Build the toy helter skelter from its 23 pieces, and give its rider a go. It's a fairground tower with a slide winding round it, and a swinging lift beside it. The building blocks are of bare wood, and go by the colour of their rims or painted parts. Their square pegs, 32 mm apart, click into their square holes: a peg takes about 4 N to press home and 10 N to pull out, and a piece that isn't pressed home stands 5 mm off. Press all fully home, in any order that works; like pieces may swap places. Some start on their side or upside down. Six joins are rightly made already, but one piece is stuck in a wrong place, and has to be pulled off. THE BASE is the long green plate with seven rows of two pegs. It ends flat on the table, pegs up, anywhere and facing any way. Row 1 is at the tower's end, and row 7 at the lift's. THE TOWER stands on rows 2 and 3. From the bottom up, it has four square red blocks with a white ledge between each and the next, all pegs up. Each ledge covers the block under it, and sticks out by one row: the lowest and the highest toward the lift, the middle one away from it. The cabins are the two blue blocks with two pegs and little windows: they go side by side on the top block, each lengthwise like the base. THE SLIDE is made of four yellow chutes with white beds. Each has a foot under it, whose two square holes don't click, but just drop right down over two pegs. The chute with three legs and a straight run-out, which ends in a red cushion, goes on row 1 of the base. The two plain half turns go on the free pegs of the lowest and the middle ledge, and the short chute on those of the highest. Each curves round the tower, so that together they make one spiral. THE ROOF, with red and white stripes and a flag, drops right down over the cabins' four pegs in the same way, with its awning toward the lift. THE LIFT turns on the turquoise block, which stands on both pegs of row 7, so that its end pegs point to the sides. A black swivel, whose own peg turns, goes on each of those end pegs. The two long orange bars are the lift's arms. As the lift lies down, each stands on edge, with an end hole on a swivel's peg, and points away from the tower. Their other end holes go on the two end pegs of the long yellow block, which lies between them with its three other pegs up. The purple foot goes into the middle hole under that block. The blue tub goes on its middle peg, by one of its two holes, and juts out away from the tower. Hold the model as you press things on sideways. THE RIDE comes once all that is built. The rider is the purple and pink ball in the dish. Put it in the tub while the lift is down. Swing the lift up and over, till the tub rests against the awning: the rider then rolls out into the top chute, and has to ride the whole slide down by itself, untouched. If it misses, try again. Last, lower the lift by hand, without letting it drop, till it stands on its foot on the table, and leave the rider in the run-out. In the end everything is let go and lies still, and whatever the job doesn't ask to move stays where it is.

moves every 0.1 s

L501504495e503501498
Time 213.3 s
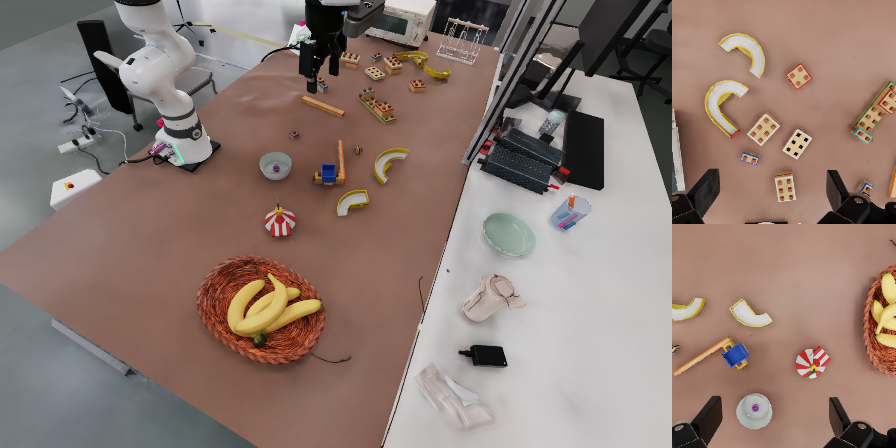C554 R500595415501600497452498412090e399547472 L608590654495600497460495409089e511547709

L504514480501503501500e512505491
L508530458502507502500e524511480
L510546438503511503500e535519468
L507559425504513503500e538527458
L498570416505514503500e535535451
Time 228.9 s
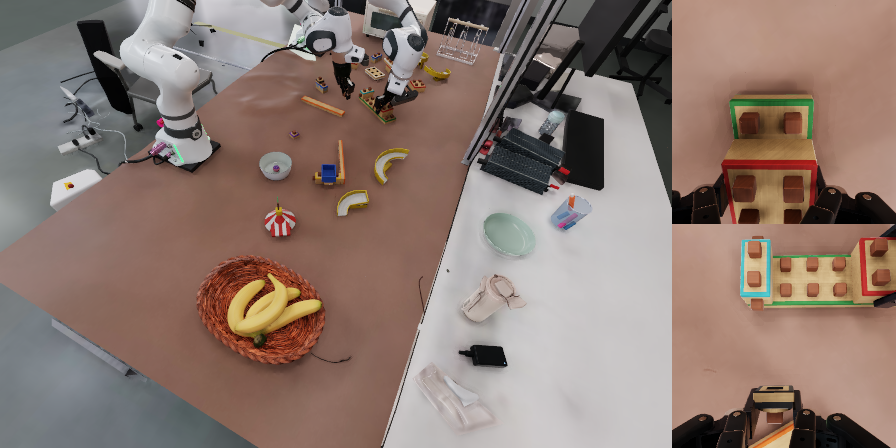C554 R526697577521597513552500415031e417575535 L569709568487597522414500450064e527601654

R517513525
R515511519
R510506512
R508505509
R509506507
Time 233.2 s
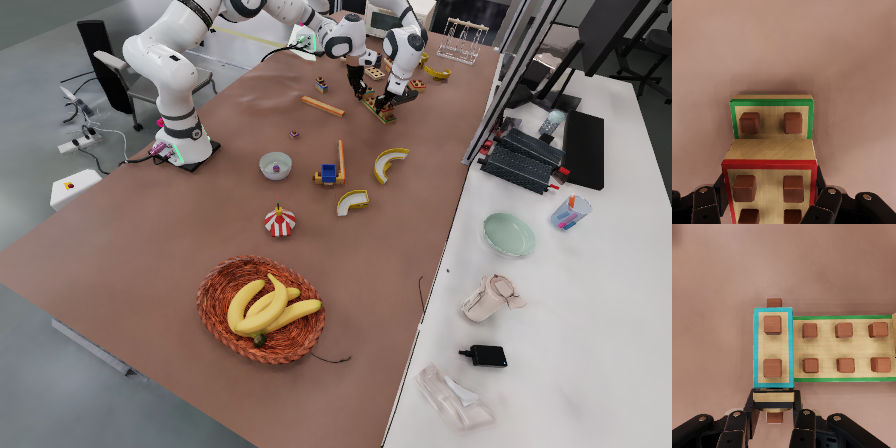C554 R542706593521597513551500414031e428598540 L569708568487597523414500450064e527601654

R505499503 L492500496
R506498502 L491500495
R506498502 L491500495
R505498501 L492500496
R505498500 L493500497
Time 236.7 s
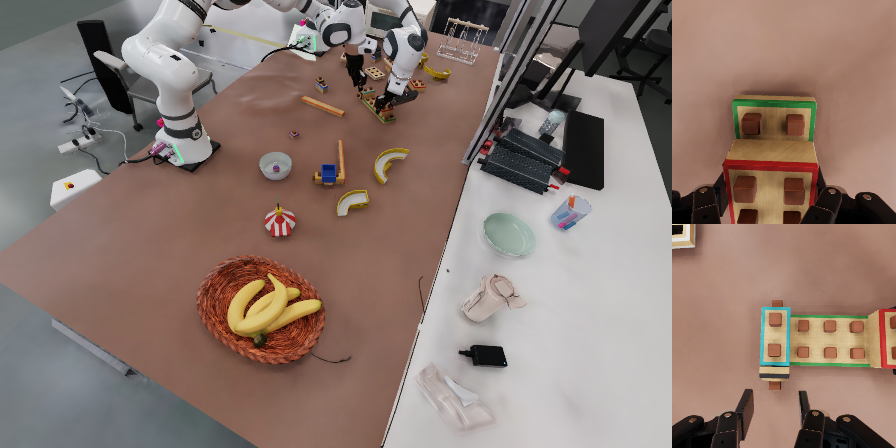C554 R540694592522597513551500414042e424588539 L569709568487597523414500450064e527601654

hold
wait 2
R485500495496495498508 L497487500500498500490
R471499491492490497508 L495473499500496499490
R467497491493491497506 L494468501500496499490
R469496491493491497500 L493477502500492499490
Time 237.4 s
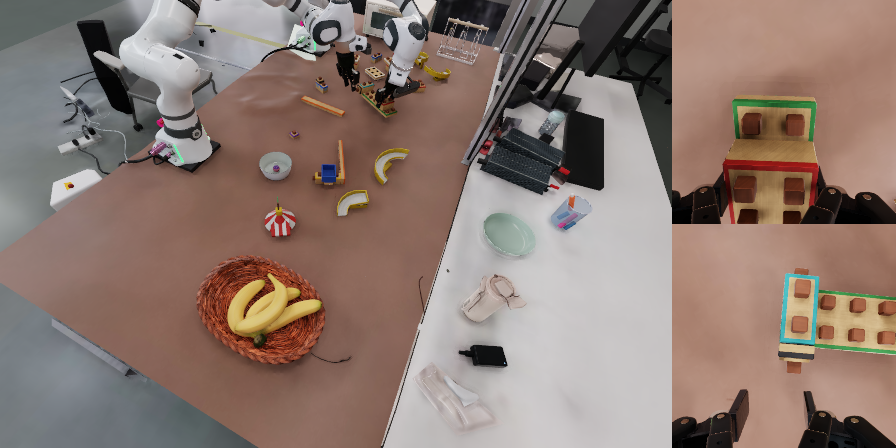C554 R529694590524597507561491422050e416582540 L568699567488597521417502444064e526595655

R471497488492490497500 L492489502499487498490
R470498491493492498500 L493492500499489498490
R467497499493491498500 L491488500499489498490
R469498500492489498500 L490487500499487498490
R471498502493491498500 L492490501499489498490
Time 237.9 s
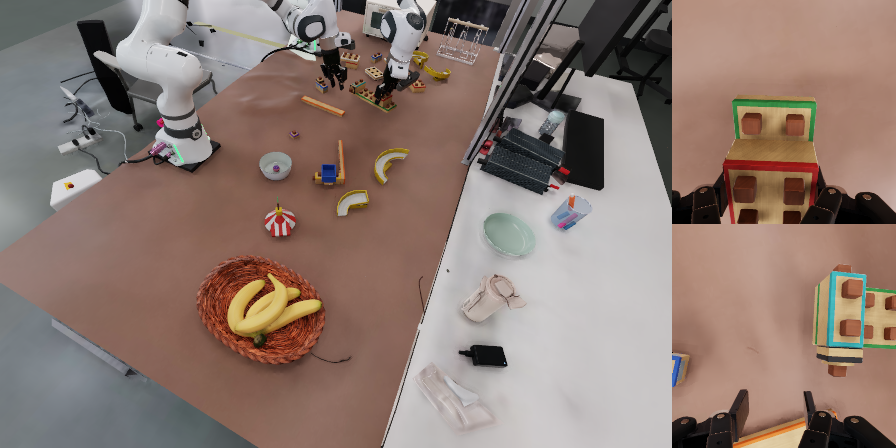C554 R514693588527596499574479436050e406575541 L564693566487598516432504427064e523588658

R471498507492491498500 L491491501499488498490
R472498509491490499500 L490491500499486498490
R474499511492492499500 L490493500499489498490
R475498514492491499500 L488494500499488498490
R477498515490488499500 L487495499499484498490
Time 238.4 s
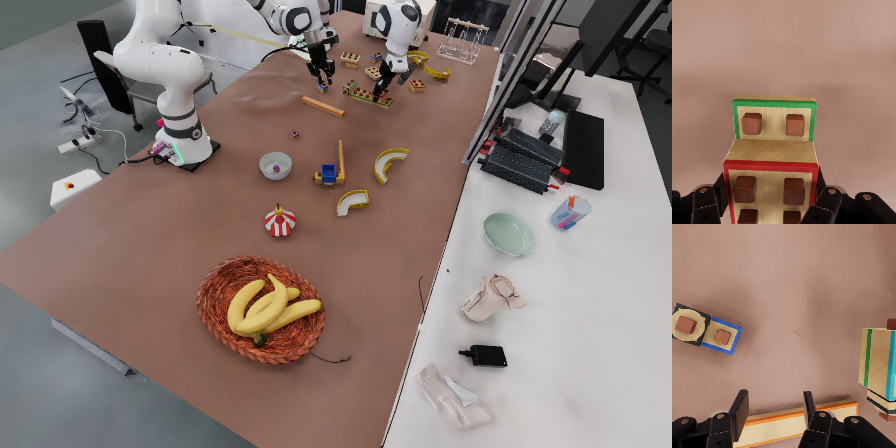C554 R501693593530595490582469452050e397573543 L560690565488599512449505414064e520582660

R482499513493492500500 L490497501499489499490
R485500515492492500500 L490497501499489499490
R487499515489488500500 L488498499498484499490
R482499524487486501500 L484501498498482498490
R483500526487486501500 L484502499498482498490
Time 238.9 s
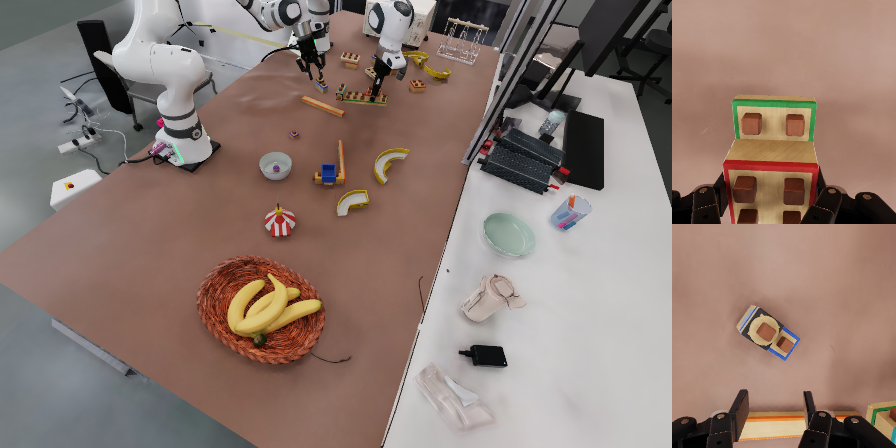C554 R490693605533592478591463481050e391577549 L553689564489599506479503402064e516576662

R494500521487487502500 L487504500498482499490
R497500520487487502500 L489505500498482500490
R497500520487487503500 L490507500499482500490
R498500520488487503500 L490507499498482499490
R500499517487488503500 L491508500498482500490
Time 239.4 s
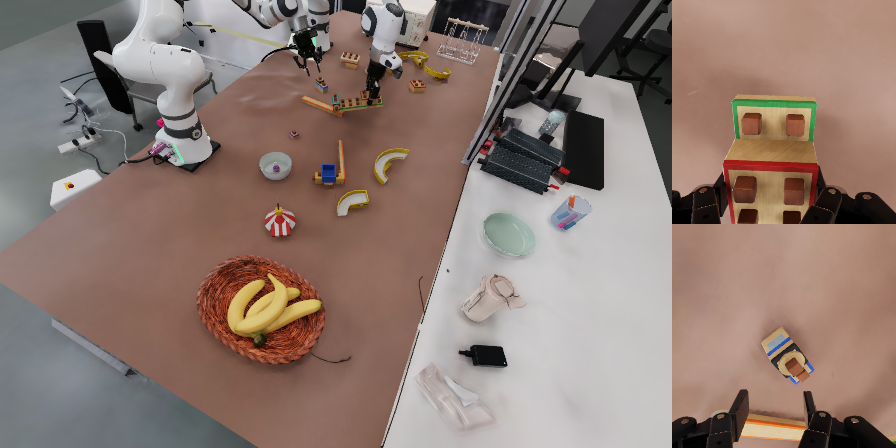C554 R487693615537586466593465513050e392588555 L548693563489599499513500401064e512574662

R501499516487488504500 L492507501498482500490
R500500516487488504500 L493507501498482501490
R501501515487488505500 L493507500498482500490
R501500512486488505500 L493507501498482501490
R500500512486488505500 L495506500498482501490
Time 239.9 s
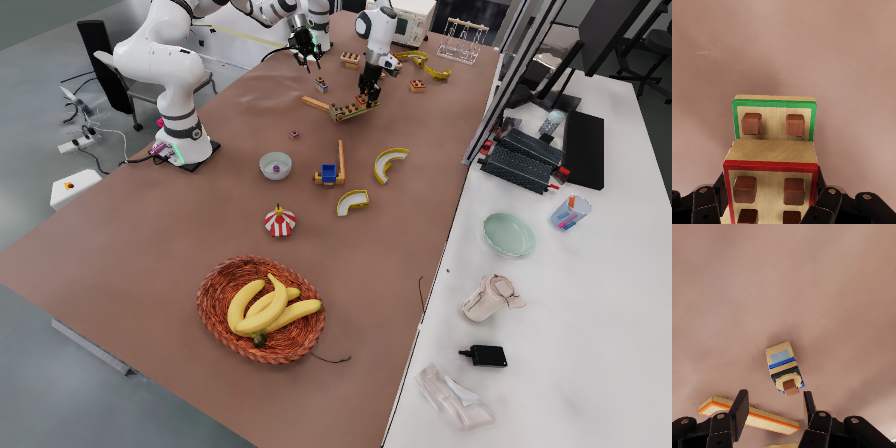C554 R487693622540579454589479541050e396604559 L545697562490599492546497411064e509572663

R501501511487489505500 L495506500498482502490
R501502510487489506500 L495507501498482502490
R503504504487489507500 L495506501498482502490
R504504499486490507500 L495506501498482502490
R503502499492494504500e517536495 L495505500498482502490
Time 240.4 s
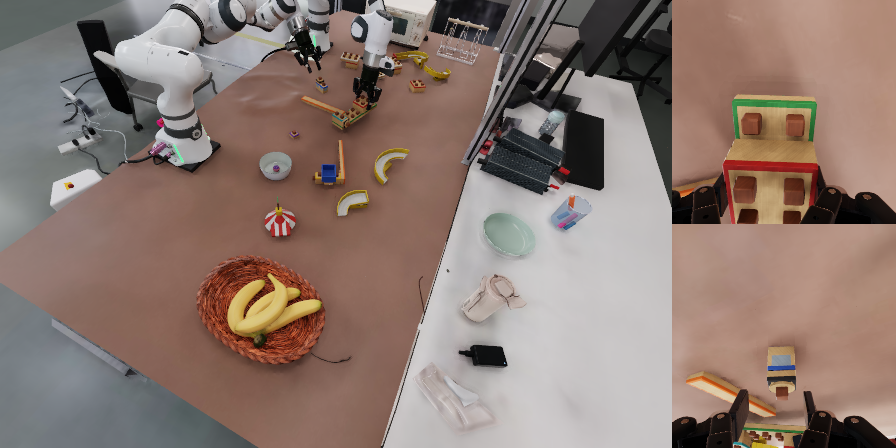C554 R488694623543571444580499560050e404623560 L543700562490598485573497432064e507572662

R501501501497498502500 L496505500498482503490
L496505501498482503490
R498498501e497494501 L497505501498482503490
R499501501e495491502 L497505501497482503490
Re495489503 L497505500497483504490
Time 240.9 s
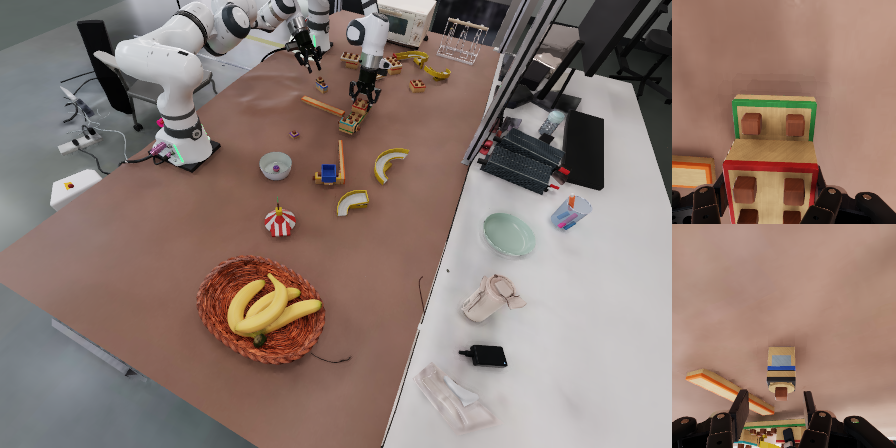C554 R488694624542570443580501561050e407630559 L542703561491597478591499458064e506572662

Re496488502 L498506501499490502490
Re496487502 L498506501
R498500501e495488503 L498507500
R498501501e495488503 L500508500
Re495488503 L500507500
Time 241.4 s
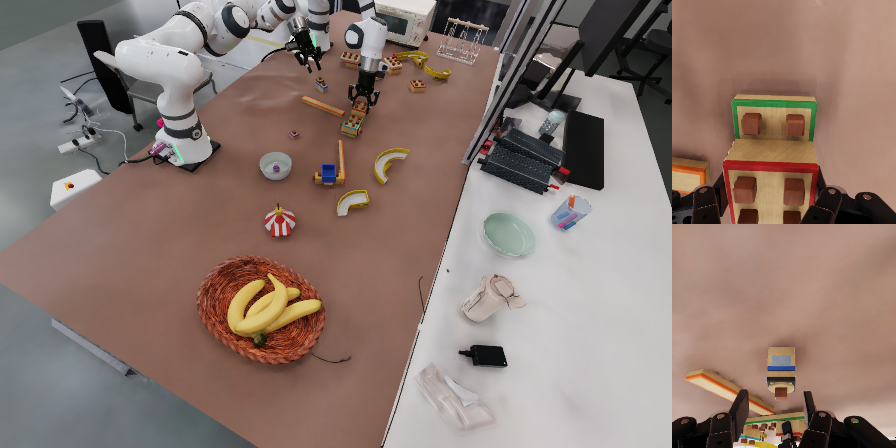C554 R488694624543570443579501561050e407630559 L541707562492597477594500466064e505573661

Re496487502 L499506499499499501490
Re495486503 L499503499
Re495486503 L500502500
Re495486503
Re495486503
Re495486503
Re495486503
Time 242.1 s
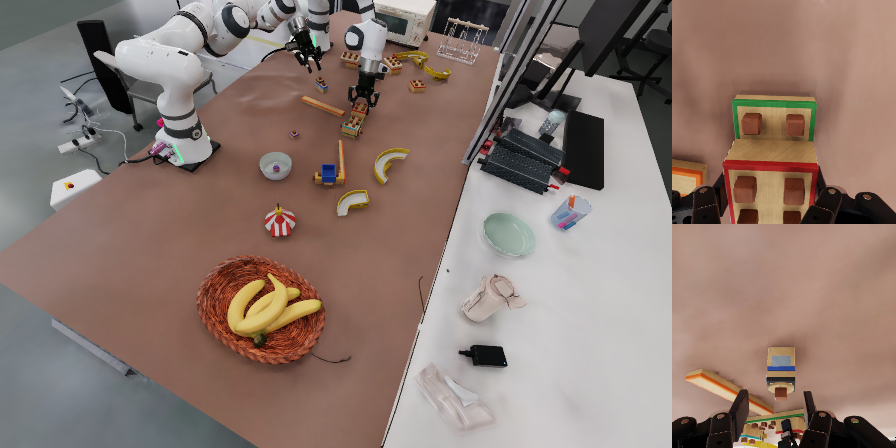C554 R488694624542571443579501561050e407630559 L541708562491597476594501467064e506574660

L499500500500501500514
L499500500500501500511
L499500500500500500511
L500500501500500500506
L501478508
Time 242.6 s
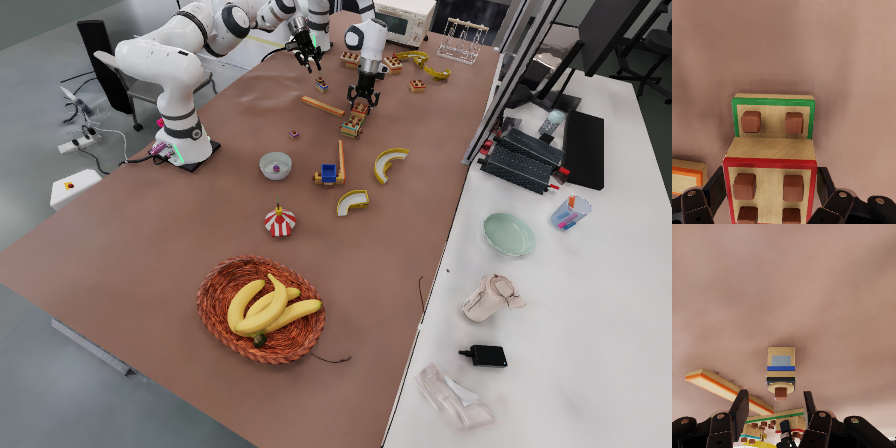C554 R488694624542571443579501561050e407630559 L541707562491597476594500467076e506572661

L502455514
L493454525502505500500
L483472531503510499500
L477496528504514497500
L477499525504517497500
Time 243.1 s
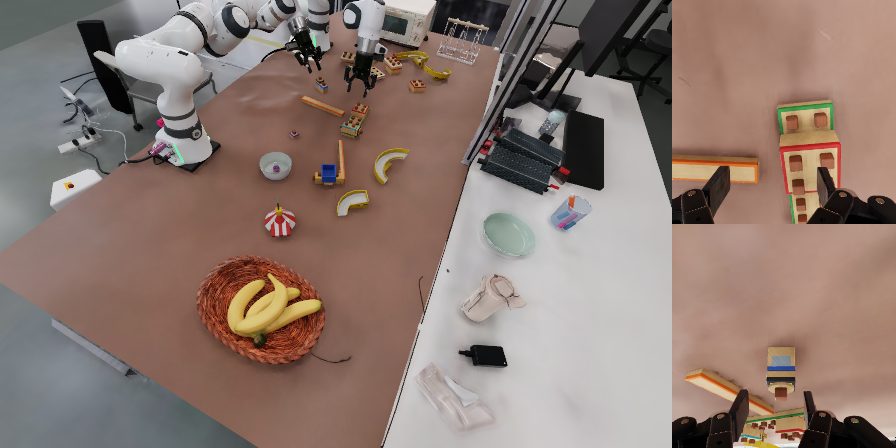C554 R488694624542571443579501561050e407630559 L536693572489597480589500454076e502561672

L479499523504518498500
L480499524504518499500
L481500523503518500500
L481500521503518500500
L484500519503518500500
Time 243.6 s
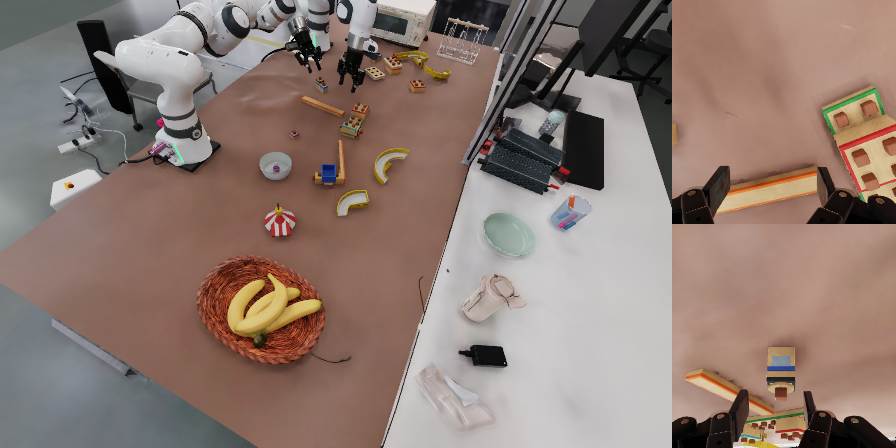C554 R488694624542571443579501561050e407630559 L524693584486599491566503425076e499556678

L484500518504518500500
L485499517503519501500
L486499516503519501500
L487500516503518502500
L488500514503518502500
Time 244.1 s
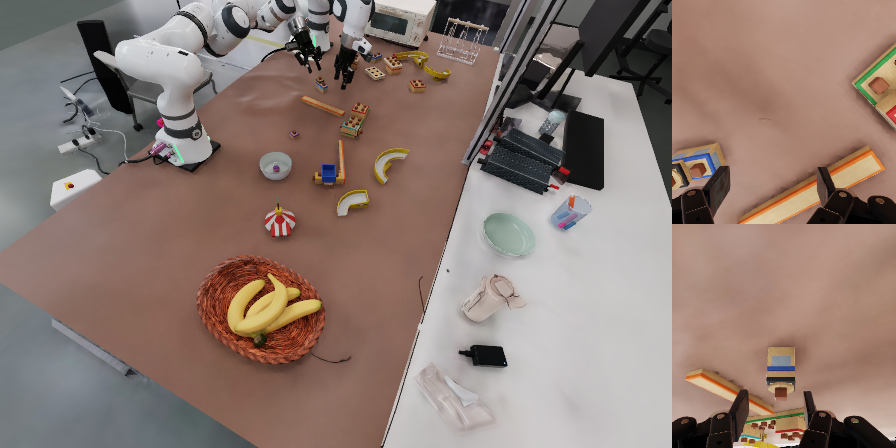C554 R488694624542571443579501561050e407630559 L516693591483599501539508408076e498555680

L489500513503518503500
L490500513503518503500
L490500512502518503500
L491500511502518503500
L491501511502518504500
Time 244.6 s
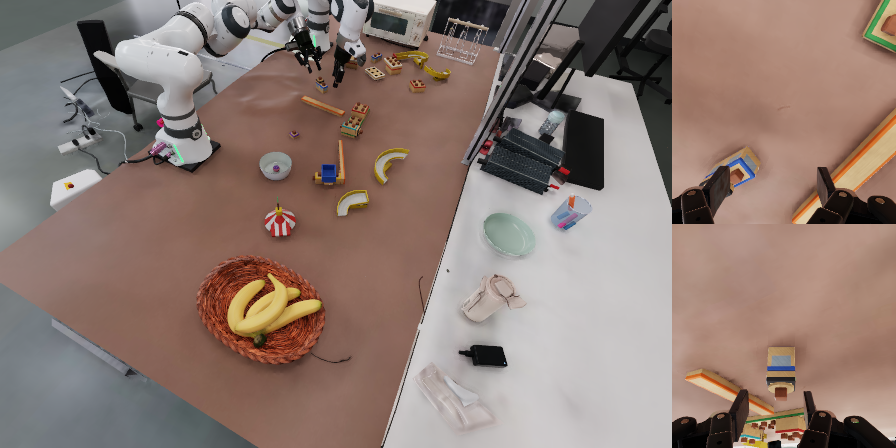C554 R488694624542571443579501561050e407630559 L510693598479597512502513401076e499555681

L492500510502518505500
L493501508502518505500
L494502508502518505500
L494502507502518505500
L494501507502517506500
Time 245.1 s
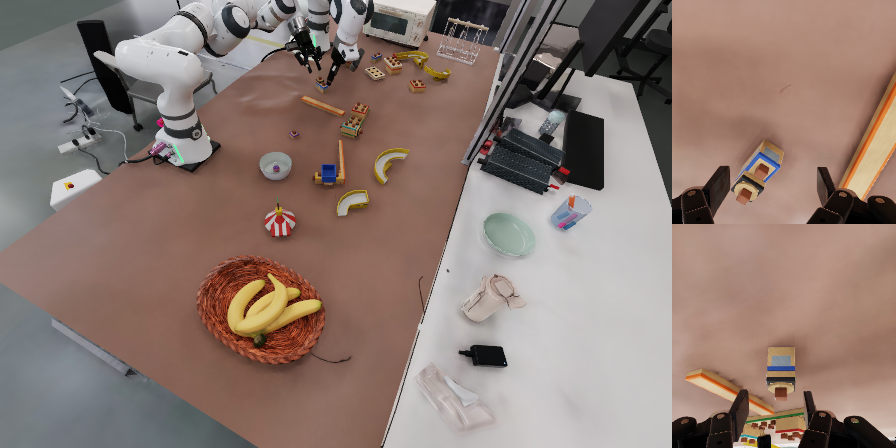C554 R488694624542571443579501561050e407630559 L506694602476594522467513407076e500556679

L495501507502517507500
L495501506502518507500
L496502506501517507500
L495502505501517507500
L498502504501510504500
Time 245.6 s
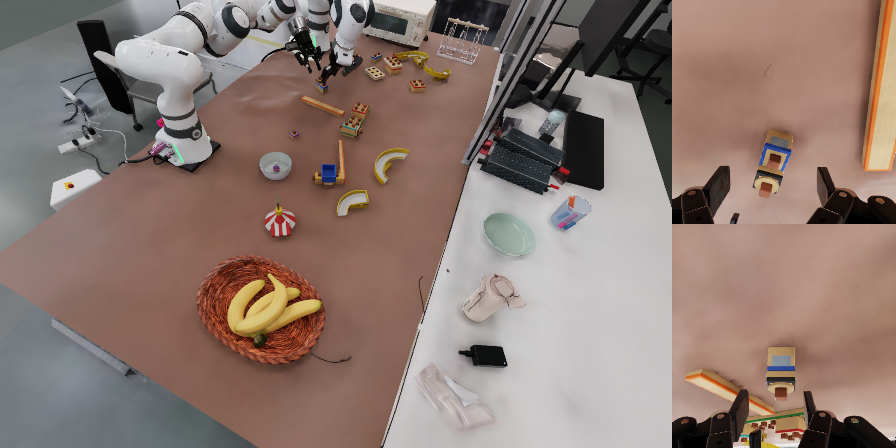C554 R488694624542571443579501561050e407630559 L503694605472591531439509421076e501558676

L499502502501510504500
L498503503501514507500
L498504504502516509500
L500506502501516509500
L500503501500510505500
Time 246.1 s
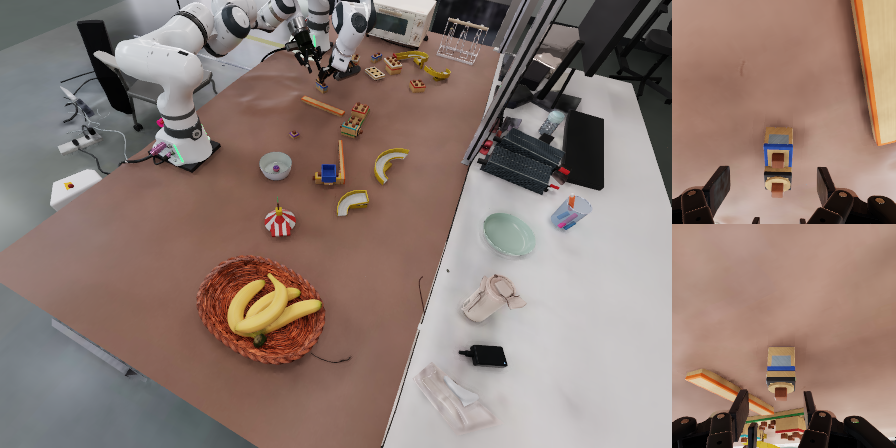C554 R488694624542571443579501561050e407630559 L502696606470587539422501438076e504562672

hold
hold
hold
hold
hold
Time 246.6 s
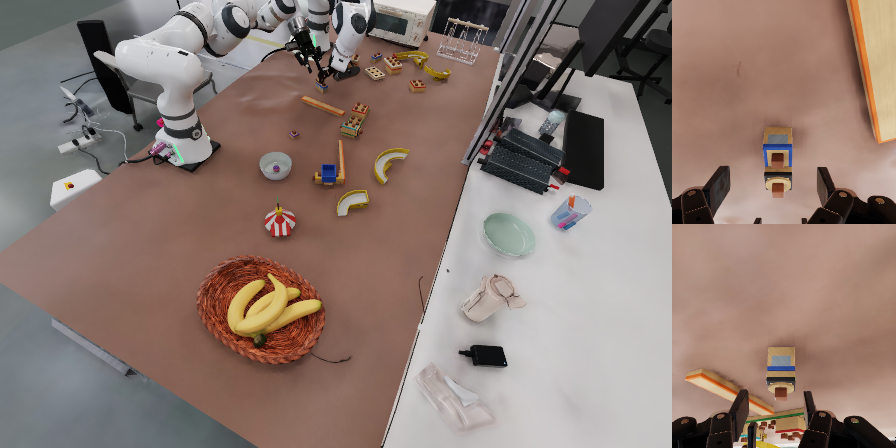C554 R488694624542571443579501561050e407630559 L502696607470587540420500440076e504562671

hold
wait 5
R504506496 L495511506501500500474
R508510493 L491520510501500500474
R510512492501501499500e489484505 L490524509500500500477
R505506496e489484505 L494513503499499500487
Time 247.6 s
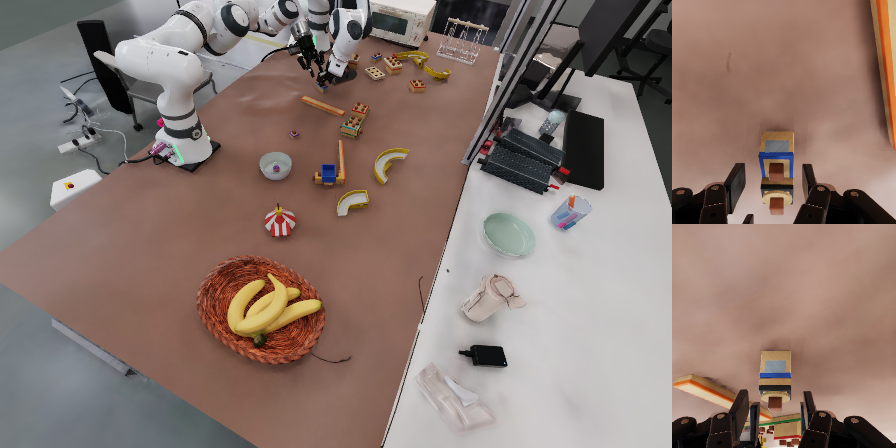C554 R491698621542571443580500560050e406629559 L499703610470586541420501440051e504563670

R500502497 L496508502
R501504497 L496509503
R505507495 L495513505
R504505496 L495511503
R501502498 L496507501
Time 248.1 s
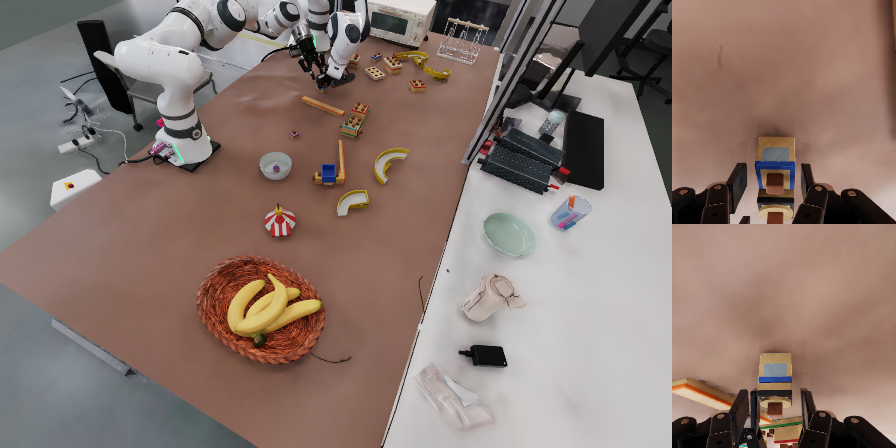C554 R492700619542571443580500560050e404625560 L498707612470586540420501439050e504564669

R500502498 L497507501
R501504497 L497507501
R502503497 L497508502
R501502498 L497506501
L497504500
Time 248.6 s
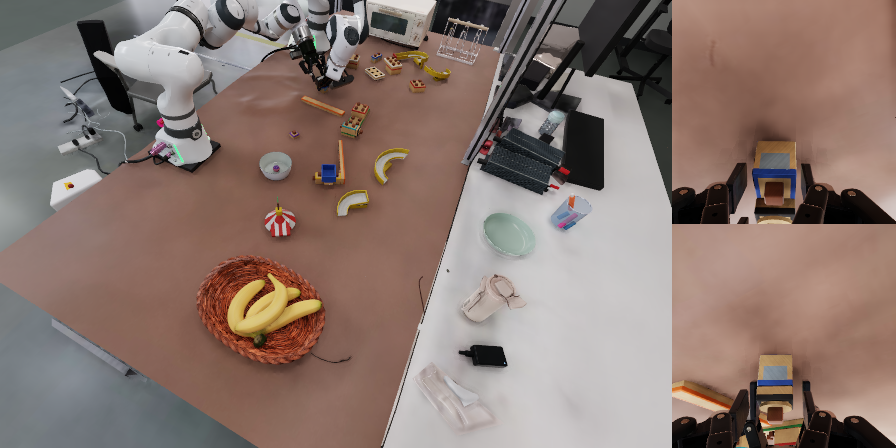C554 R493702618542571443580500560050e403624561 L497710614470586540420501439050e504565669

L498502498
L499501498
L499501498
L499501498
L499501499
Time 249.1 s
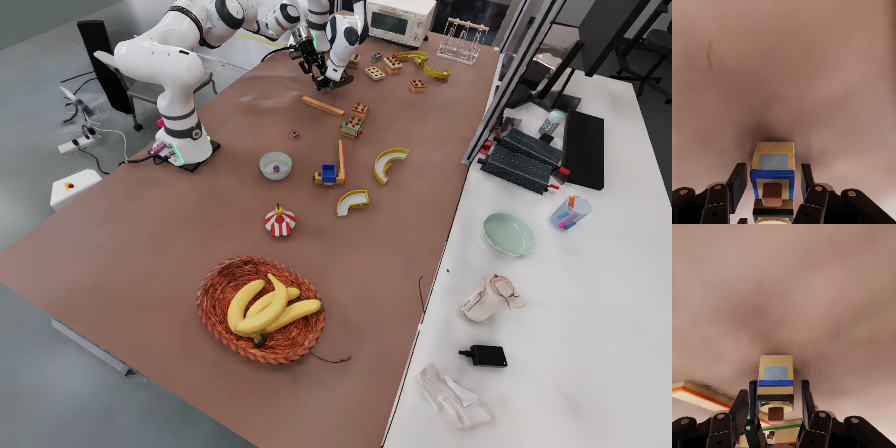C554 R493702618542571443580500560050e403624561 L497710614470586540420500439050e504565668

hold
hold
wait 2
R502500497 L500500500500500500460
R503500495 L500500499500500500460
R503499496 L500500499500500500460
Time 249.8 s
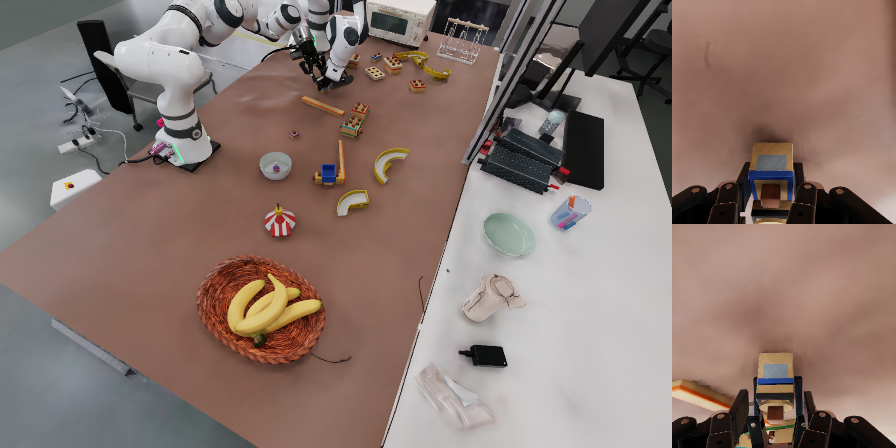C554 R494702617542571443580500560050e402622561 L496710613470587540420500439034e504565668

R502499496 L500500500500500500463
R503499495 L500500500500500500468
R503500495 L500500500500500500468
R502499498 L500500500500500500468
Re502504499
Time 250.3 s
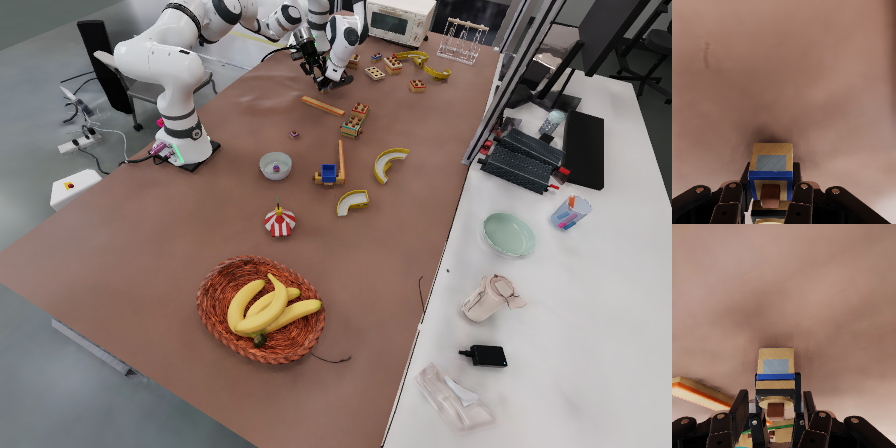C554 R495702616542571443580500560050e401620561 L496710613470587540420500439032e504565668

hold
hold
hold
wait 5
R500500500499502501460
R500500500499503501460
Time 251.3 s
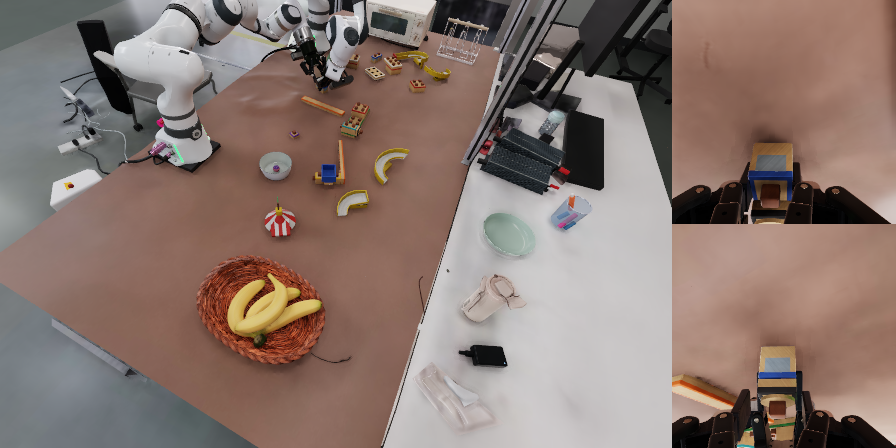C554 R495701615541570442581501559042e402621561 L496710613470587540420500439032e504565668

R501501501499502501460
R501501501500501500463
R499500501500500500470
R499500500500500500470
R499500500500500500470
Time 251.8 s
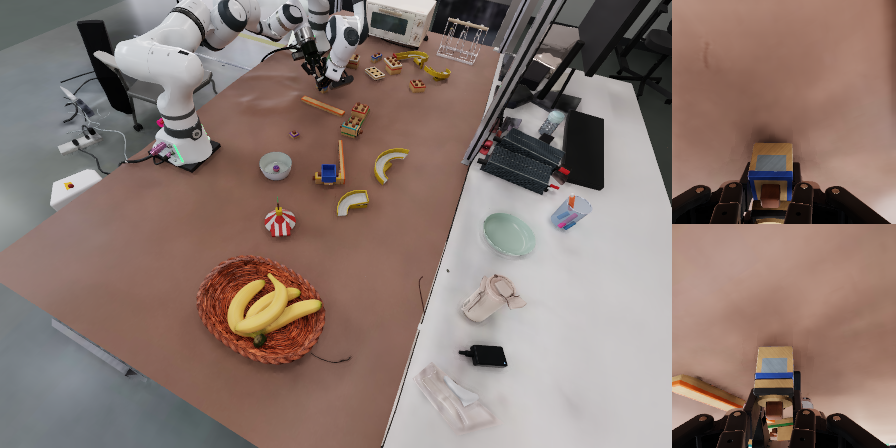C554 R495702616540570441582502558031e405625560 L496710613470587540420500439032e504565668

hold
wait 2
L501503500
R500500500500499500490 L501506500
Re494492502 L501506500
L502509499
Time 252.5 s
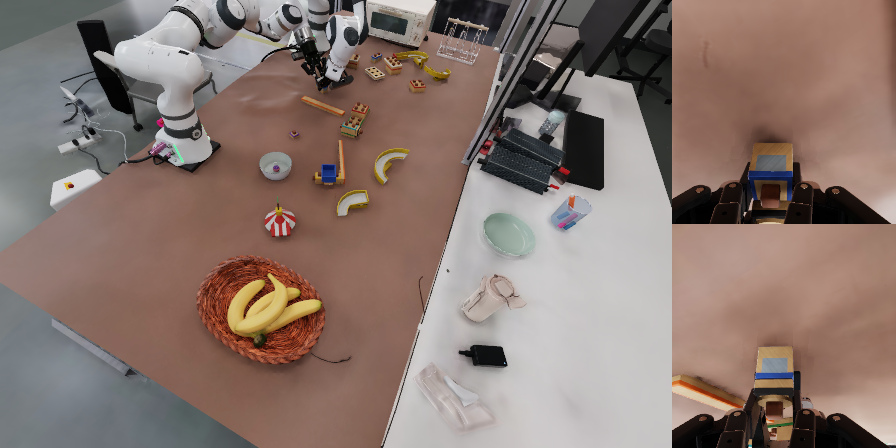C554 R495702616541570441581501558031e404624560 L496710613470586540420500439032e504565668

L502512499
L502512499
L502512499
L502512499
L502512499
L502512499
L502512499
L502512499
L502512499
L502512499
R500496500 L502512499
R500493500 L502512499
R500489500 L502512499
R500485500 L502512499
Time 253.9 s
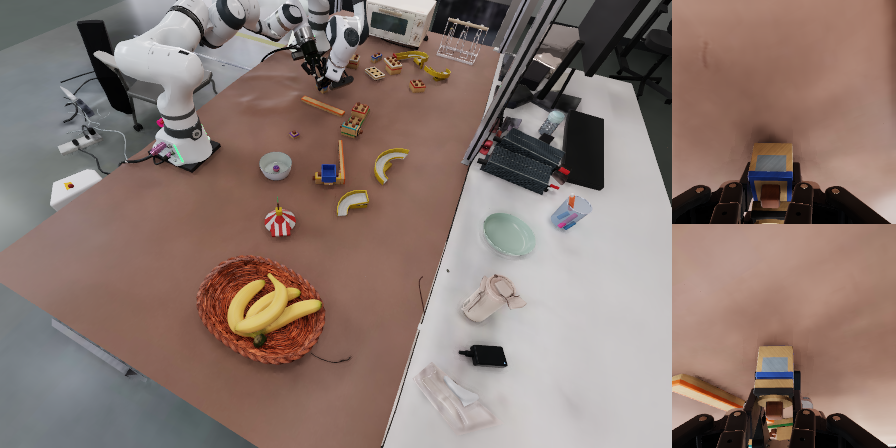C554 R495701616541570442581502558031e404623560 L496710613469586541421500439032e504565668

R500482500 L502512499
R500487500 L502512499
R502493497 L502512499
R502492498 L502512499
R501493499 L502512499
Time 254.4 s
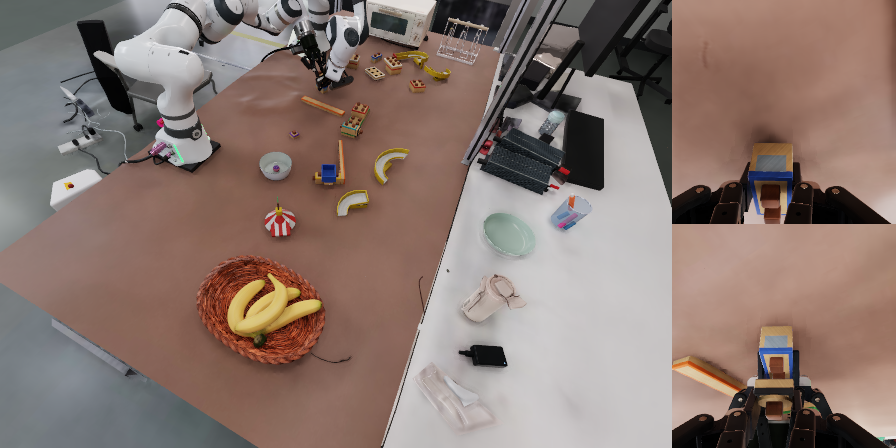C554 R495695616541570442581502558031e403620560 L496710613469586541421500439032e504565668

R501497498 L502512499
R502500497 L502512499
R503500499 L502512499
R503499499 L502512499
R502499499 L502512499
L502512499
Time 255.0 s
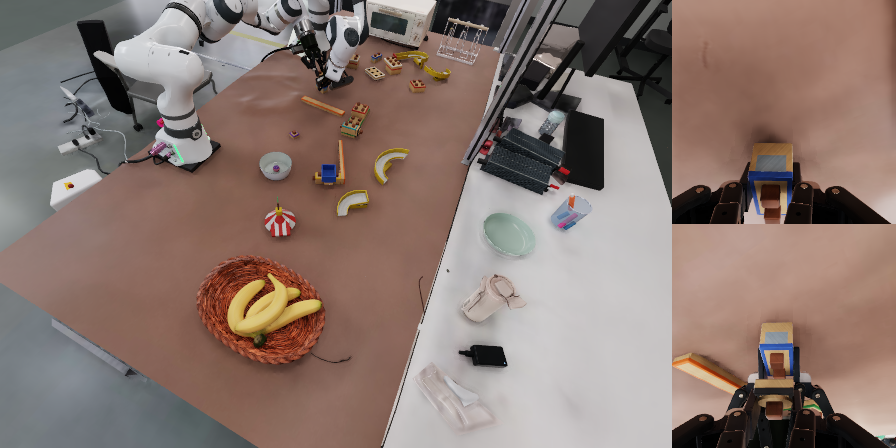C554 R495694616541570441581502558031e402619560 L496710613469586541421500439032e504565668

L502512499
R494496497 L502509499
R490493495 L502508499
R487492494 L501506499
R490494495 L501505500
